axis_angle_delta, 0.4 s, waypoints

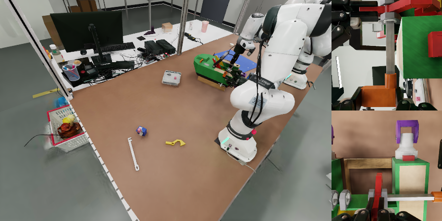R 354 77 190, 4 1 -100, -23 97 0, 10. L 322 193 177, 100 4 3, 3 2 -100, 49. Camera -50 1170 752, 47 -48 -74, -66 -75 7

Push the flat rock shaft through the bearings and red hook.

right position: 0.0 0.0 0.0; gripper: 0.0
left position: 0.3 -1.4 -0.1; rotation: -0.37 0.74 0.56 0.4; gripper: 0.9
